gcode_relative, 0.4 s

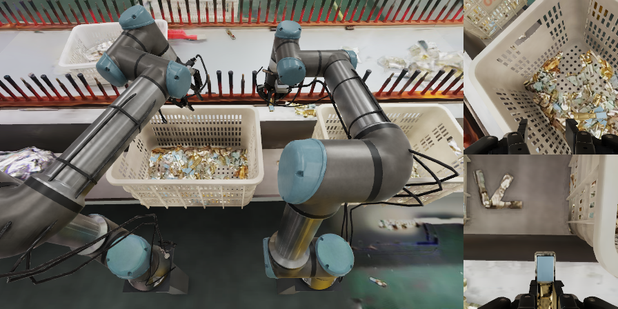R 572 -163 279, 6 4 -100, -4 100 4, 19. L 459 122 390, 2 -36 -93, -74 62 -26, 45. Camera -152 -1 977, 56 0 -83, -1 -100 0

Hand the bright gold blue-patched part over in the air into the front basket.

T1 G91 G1 X-15.4 Y-1.6 Z40.6 A0.9 B-2.8 C27.4 S0.0
T2 G91 G1 X39.3 Y-82.8 Z13.2 A-5.0 B9.6 C7.9 S44.9
